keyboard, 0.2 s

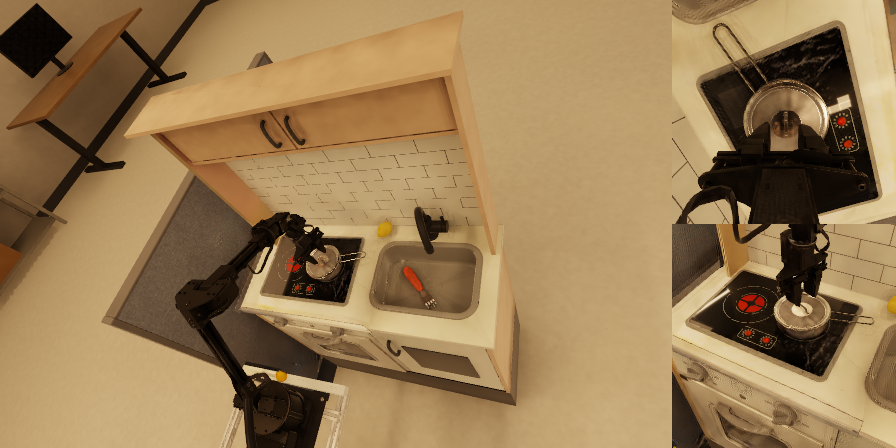R -392 713 500, 1 100 0, -62 0 -79, 30. Camera 844, -35 73 59, 90 43 0

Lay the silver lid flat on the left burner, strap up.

> f10 s1 x1
